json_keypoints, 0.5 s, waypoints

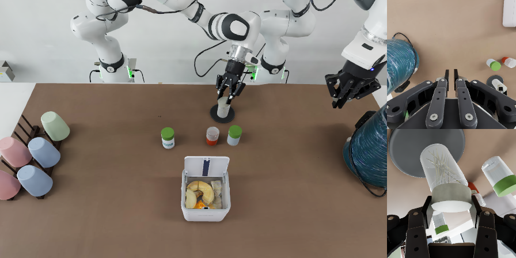R 322 125 92, 61 -29 -74, 71 61 34, 49. L 590 382 374, 3 1 -100, -14 -99 -1, 12. Camera 1058 -30 889, -59 3 -81, 1 100 2
{"right": {"points": [248.6, 160.7, 180.4, 297.3, 104.1, 80.2, 346.5, 146.8, 104.1]}, "left": {"points": [585.9, 381.3, 493.7, 587.3, 366.3, 373.6, 591.8, 397.7, 373.9]}}

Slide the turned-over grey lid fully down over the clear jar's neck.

{"right": {"points": [252.4, 165.1, 174.1, 316.9, 118.3, 83.2, 334.6, 139.9, 89.1]}, "left": {"points": [585.9, 381.2, 493.7, 587.2, 366.3, 373.6, 591.7, 397.7, 373.9]}}
